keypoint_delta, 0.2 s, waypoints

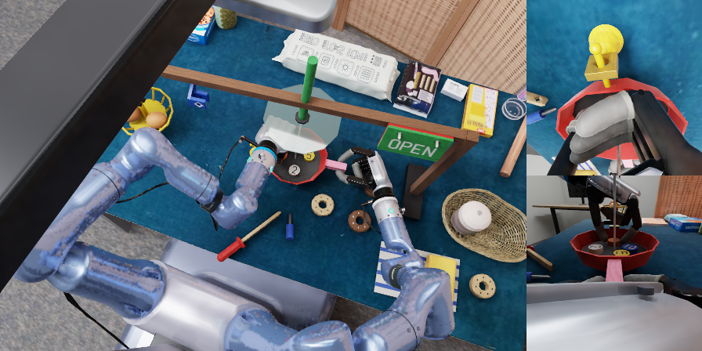R 197 1017 399, -96 16 24, 24 0 97, 17, tips -22 87 131, -28 123 131, -29 83 76, -47 87 73, -63 88 64. L 50 1015 435, 29 94 -18, 41 5 91, 27, tips 32 84 133, 38 131 131, 36 85 76, 53 87 71, 70 91 66. Camera 1083, 0 94 35, 100 0 0

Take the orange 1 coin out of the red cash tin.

R500499500504501517496501484t500500500i500499500 L496501501493497474515499522i500500500
